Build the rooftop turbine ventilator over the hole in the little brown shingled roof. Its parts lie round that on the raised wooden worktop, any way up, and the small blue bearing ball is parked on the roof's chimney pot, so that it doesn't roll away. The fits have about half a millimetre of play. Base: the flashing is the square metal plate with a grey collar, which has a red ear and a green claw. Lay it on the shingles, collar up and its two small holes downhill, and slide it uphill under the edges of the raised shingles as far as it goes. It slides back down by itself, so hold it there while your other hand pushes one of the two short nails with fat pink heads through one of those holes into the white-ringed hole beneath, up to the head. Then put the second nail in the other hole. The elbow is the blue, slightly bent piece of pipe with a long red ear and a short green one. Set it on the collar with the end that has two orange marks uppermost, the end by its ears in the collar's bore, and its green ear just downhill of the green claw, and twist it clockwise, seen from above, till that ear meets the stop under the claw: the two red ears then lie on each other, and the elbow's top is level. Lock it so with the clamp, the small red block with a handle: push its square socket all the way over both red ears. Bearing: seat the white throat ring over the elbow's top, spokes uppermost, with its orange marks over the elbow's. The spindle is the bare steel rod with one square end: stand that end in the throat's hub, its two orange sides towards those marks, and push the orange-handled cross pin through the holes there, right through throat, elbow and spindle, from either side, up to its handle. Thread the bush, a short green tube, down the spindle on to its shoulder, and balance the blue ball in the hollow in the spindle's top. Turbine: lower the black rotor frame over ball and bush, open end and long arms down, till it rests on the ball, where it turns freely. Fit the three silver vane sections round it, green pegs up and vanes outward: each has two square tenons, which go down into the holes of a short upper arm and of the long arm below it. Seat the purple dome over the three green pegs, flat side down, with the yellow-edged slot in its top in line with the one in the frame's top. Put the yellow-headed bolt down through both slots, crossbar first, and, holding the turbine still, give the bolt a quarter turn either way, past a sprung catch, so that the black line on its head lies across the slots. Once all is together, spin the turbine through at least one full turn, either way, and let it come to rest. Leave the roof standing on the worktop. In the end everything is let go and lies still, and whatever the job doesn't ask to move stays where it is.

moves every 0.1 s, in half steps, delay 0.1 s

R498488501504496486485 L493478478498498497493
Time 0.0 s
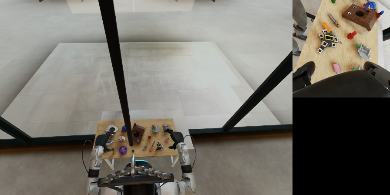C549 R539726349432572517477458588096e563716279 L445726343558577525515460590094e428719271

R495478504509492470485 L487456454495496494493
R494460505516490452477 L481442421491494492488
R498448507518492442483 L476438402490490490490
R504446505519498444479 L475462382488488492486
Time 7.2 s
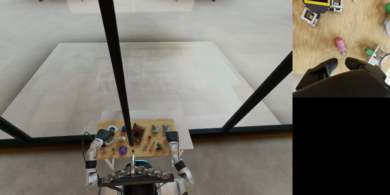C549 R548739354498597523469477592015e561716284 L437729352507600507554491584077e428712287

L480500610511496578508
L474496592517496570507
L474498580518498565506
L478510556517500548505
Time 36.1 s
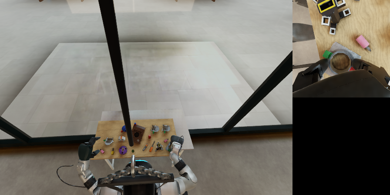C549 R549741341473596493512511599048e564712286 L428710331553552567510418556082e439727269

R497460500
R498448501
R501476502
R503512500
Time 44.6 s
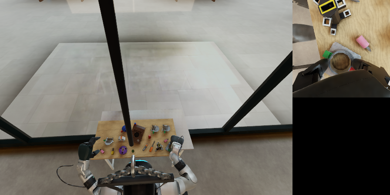C549 R549741340472596494513510599048e564712286 L428710331553552567511418556082e438727269

hold
hold
hold
R500500500500500500521 L500482500504502502500
R500500500500500500521 L500462500507504502500
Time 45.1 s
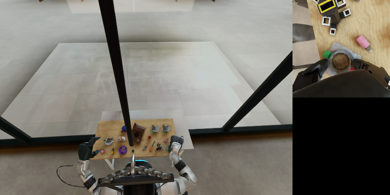C549 R549741340472596493513510599048e564712286 L428710331553552567511418556082e438727269

R500500500500500500517 L502486499503502500500
R500500500500500500511 L500520497496498495500
R500500500500500500508 L500528497495498497500
R500500500500500500507 L500516500
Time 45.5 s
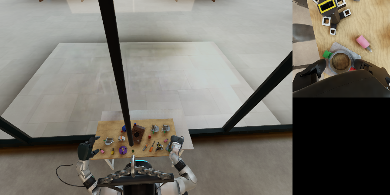C549 R549741340472596493513510599057e564712286 L427710331553552567511418556082e438727269

R500490500500500500506 L501506502
R501480502500500500505
R503468500500498500505
R504460502500500500505
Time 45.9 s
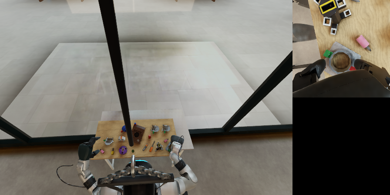C549 R549739340473596493512511599058e564711286 L428710331553552567511418556082e438727269

R501458504495490504505
R498462507490480510505
R497474505484466515505
R495484504481460521500
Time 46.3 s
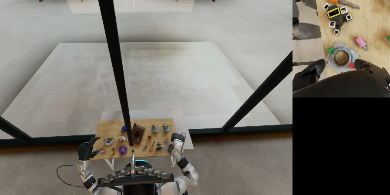C549 R549733341471595487504515599059e566708288 L428710331553552566511418556082e438727269

R496490501484456525500
R496492498490456526500
R499496496496462524500
R499500493499468521500
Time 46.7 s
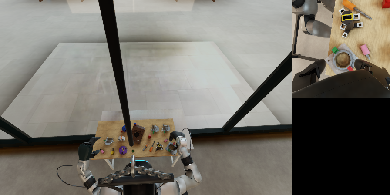C549 R549732341464589471477522595059e568705287 L428710331553552566511418556082e438727269

R501506494501476517500
R499510496504482515500
R502508499503492508500
R500502500502496506500
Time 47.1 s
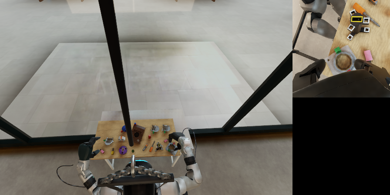C549 R549734340461585465462519590059e568705286 L428710331553552566511418556082e438727269

hold
R498496501
R498496501
R498496501
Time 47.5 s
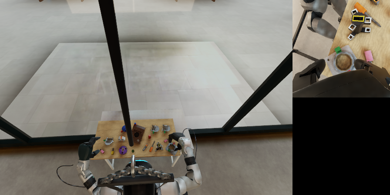C549 R549734340461585465461519590059e568705286 L428710331553552566511418556082e438727269

hold
hold
hold
hold
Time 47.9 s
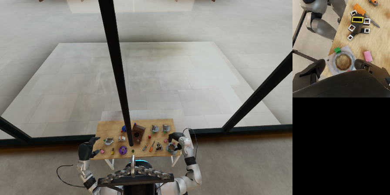C549 R549734340460585466461518590059e568705286 L428710331553552566511418556082e438727269

hold
R500512500
R500520500
R500524500
R502522499
R502520499
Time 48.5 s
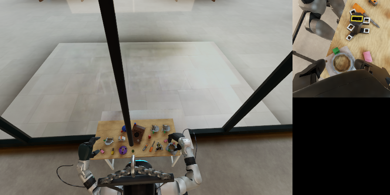C549 R549736340458584466461517591059e568706286 L428710331553552566511418556082e438727269

R502520499
R502522499
R503522498
R503516498
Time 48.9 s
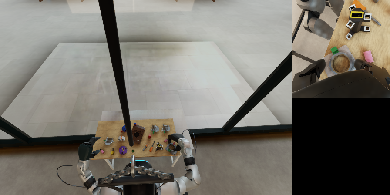C549 R549739340458584466461517591059e567707286 L428710331553552566511418556082e438727269

R502508499
R502506499
R502504499
hold
R502504499500500497460
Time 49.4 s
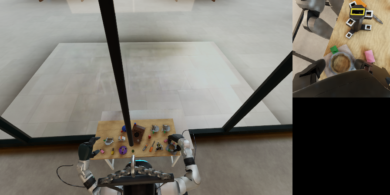C549 R549740340458584466461517591059e567707286 L428710331553552566511418556082e438727269

R502502499500500497460
R500502500499500498460
R500500500499500498460
R500500500499500498460
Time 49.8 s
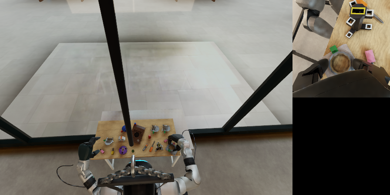C549 R549740340459585466461518590048e567707286 L428710331553552566511418556082e438727269

R500500500500500500460
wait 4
R500488500
R500476500
R511472514496520495490
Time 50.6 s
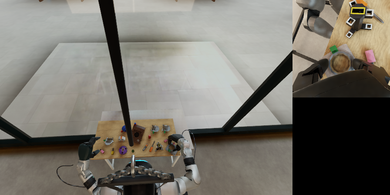C549 R549740340460585465461519590048e567707286 L428710331553552566511418556082e438727269

R522472531497538492490
R528484542494556492490
R529498540491562492490
R527504540492568493490
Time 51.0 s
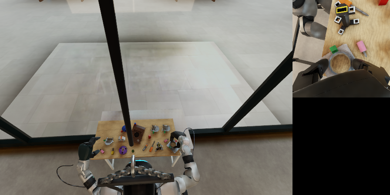C549 R552736346455585473487523596048e565707291 L428710331553552566511418556082e438727269

R527504537494570492490
R517502535496570495490
R513498533499570496490
R505494532504570499490
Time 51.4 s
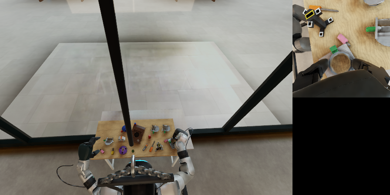C549 R553737352449585488522526594048e561707297 L428710331553552566511418556082e438727269

R501490530509570498490
R490488529513566500490
R486486527514564499490
R492500519512548496490
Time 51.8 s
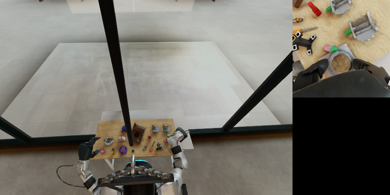C549 R550735358448584516560523577048e553708304 L428710331553552566511418556082e438727269

R500514513508534494490
R505518506505516493490
R504514505503508495490
R501512502
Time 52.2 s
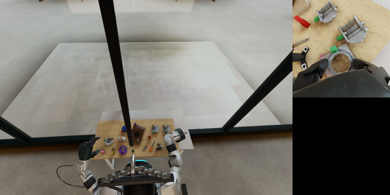C549 R550737360452583527571519568048e548710306 L428710331553552566511418556082e438727269

R502512499e488512497
R500512497496498495490
R502510496496498495490
R502512493496498495490
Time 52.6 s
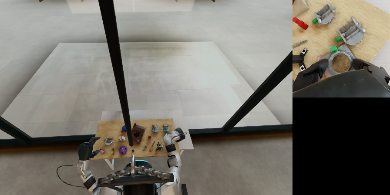C549 R550737361452583528571518568048e546710306 L428710331553552566511418556082e438727269

R501512494496498495490
R501510494496498495490
R501512494496498495490
R502516493
R504520492499500496490
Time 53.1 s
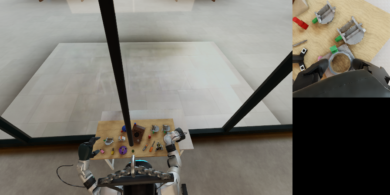C549 R550737361452583528571518568048e546711306 L428710331553552566511418556082e438727269

R505524491
R505526491501500494490
R504526489498500494490
R499518493498498497460
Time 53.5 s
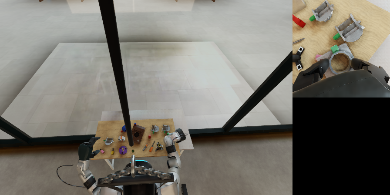C549 R551738361454583532573515567044e546712305 L428710331553552566511418556082e438727269

R495518491494498499460
R495518491493498501462
R500500500500500500484
R500500500
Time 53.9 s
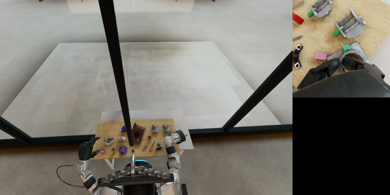C549 R552741359454584530573516566003e546713304 L428710331553552566511418556082e438727269

hold
hold
hold
hold
